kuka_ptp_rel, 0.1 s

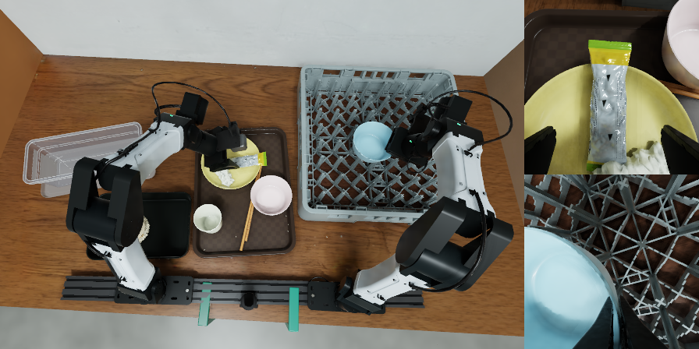R joints -22 104 82 -50 -14 0, 390 -377 135, 37 10 -92, -32 -92 -23, 6. L joints -14 113 75 -38 37 65, 373 63 87, 7 -63 -77, -99 -12 1, 71. Camera 35 -22 841, 35 0 -94, 4 -100 1

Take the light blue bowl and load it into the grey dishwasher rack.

R: PTP_REL {A1 0.05, A2 -0.28, A3 -0.35, A4 0.42, A5 0.09, A6 0.09}
R: GRIP(38.1)
L: PTP_REL {A1 -0.34, A2 1.01, A3 -0.49, A4 1.77, A5 -0.19, A6 -0.35}
L: GRIP(72.3)
